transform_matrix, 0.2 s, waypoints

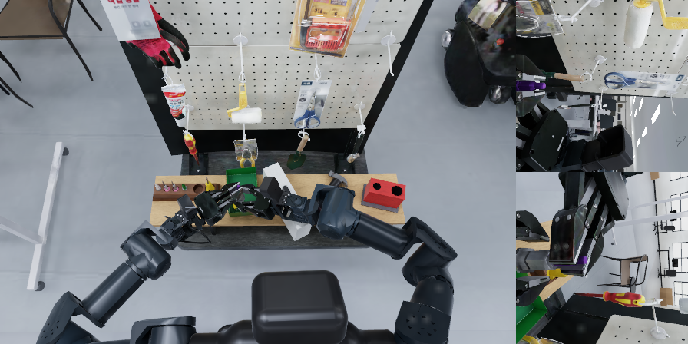R 436 118 310, 37 85 -38, 91 -41 -1, 40. L 435 123 363, 57 -82 -1, -82 -57 0, 11. Camera 15 48 1322, 44 1 -90, -1 -100 -2
right matrix: 0.168 0.913 0.373 0.436 0.345 -0.409 0.845 0.118 0.924 -0.013 -0.383 0.310; gripper: 0.040
left matrix: 0.009 -0.819 0.574 0.435 -0.007 -0.574 -0.819 0.123 1.000 0.003 -0.011 0.363; gripper: 0.011

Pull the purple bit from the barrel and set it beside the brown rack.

right matrix: 0.159 0.913 0.376 0.437 0.339 -0.408 0.847 0.117 0.927 -0.007 -0.374 0.318; gripper: 0.000
left matrix: 0.008 -0.819 0.574 0.435 -0.007 -0.574 -0.819 0.123 1.000 0.002 -0.011 0.363; gripper: 0.000
